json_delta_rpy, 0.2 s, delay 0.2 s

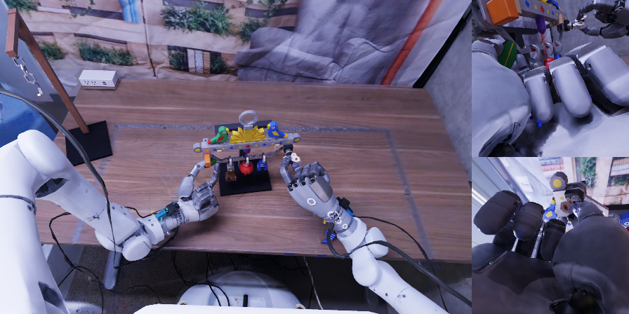R 503 -107 215, 97 23 6, 17 -53 -83, 14, tips -46 -152 236, -43 -171 235, -19 -135 143, 4 -133 146, 21 -137 140. L 506 110 173, 53 -42 74, 11 -83 -55, 21, tips -78 151 215, -80 184 217, -35 141 113, -14 141 110, 7 145 107. Camera 30 10 881, 58 4 -81, 6 -100 0

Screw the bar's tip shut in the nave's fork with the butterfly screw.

{"right": {"position": {"x": -1.0, "y": -5.0, "z": 3.0}, "rotation": {"roll": -8.2, "pitch": -2.6, "yaw": -0.3}, "grip": 0.59, "thumb": {"thumb_x": -5.0, "thumb_y": 10.0, "thumb_z": 2.6}, "index": {"index_x": -4.2, "index_y": -12.4, "index_z": 3.1}}, "left": {"grip": 0.00}}
